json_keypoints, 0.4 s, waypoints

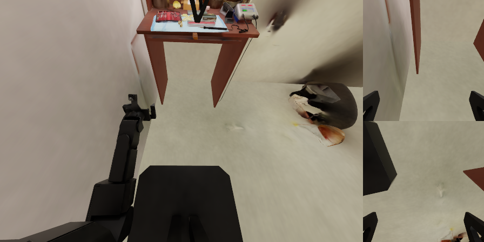R 644 -28 159, 0 0 -100, 97 -24 0, 99. L 559 222 -171, 94 -2 -34, -3 -100 -1, 100. Base. Camera 217 27 254, 50 -1 -87, 0 -100 1
{"right": {"points": [644.1, -28.4, 279.1, 586.2, -14.2, 159.2, 701.8, -42.7, 159.1]}, "left": {"points": [445.9, 225.2, -130.4, 557.0, 162.6, -171.9, 560.5, 282.1, -170.4]}, "base": [0.0, 0.0, 0.000]}

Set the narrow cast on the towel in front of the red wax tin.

{"right": {"points": [644.0, -28.2, 279.2, 586.0, -14.0, 159.3, 701.5, -42.4, 159.1]}, "left": {"points": [445.8, 225.2, -130.4, 557.0, 162.7, -171.8, 560.5, 282.0, -170.4]}, "base": [19.4, -5.3, 0.008]}
